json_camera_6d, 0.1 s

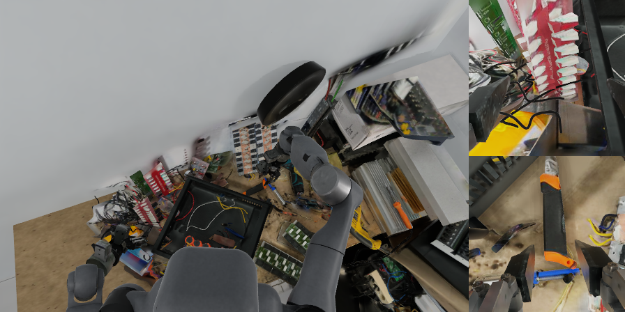R 126 111 1378, -30 58 76, -52 -77 38, 41. L -361 259 1174, 26 -38 89, 93 33 -13, 88. Camera 1351, 2 -48 -88
{"right": {"position": [0.126, 0.111, 1.378], "rotation": [-0.803, 0.277, -0.527, -0.516, -0.765, 0.385], "gripper": 0.041}, "left": {"position": [-0.361, 0.259, 1.174], "rotation": [0.243, -0.862, -0.445, 0.935, 0.331, -0.131], "gripper": 0.088}}

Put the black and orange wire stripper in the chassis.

{"right": {"position": [0.127, 0.115, 1.384], "rotation": [-0.805, 0.279, -0.524, -0.516, -0.765, 0.385], "gripper": 0.041}, "left": {"position": [-0.361, 0.259, 1.174], "rotation": [0.243, -0.862, -0.445, 0.935, 0.331, -0.131], "gripper": 0.088}}
